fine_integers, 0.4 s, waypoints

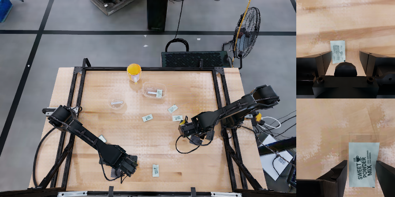R -65 -244 36, 2 0 -100, 33 94 1, 33. L -217 147 34, -2 0 -100, -8 -100 0, 55. Camera -302 6 1020, 41 0 -91, 1 -100 0
-6544,-24411,3560,5189,30824,116,3254,-21735,14668,3439,31383,-1319,-383,5462

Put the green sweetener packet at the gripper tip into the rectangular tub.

-6522,-24479,3524,5259,30783,15,2788,-22774,16659,3143,31429,-1284,-393,5582
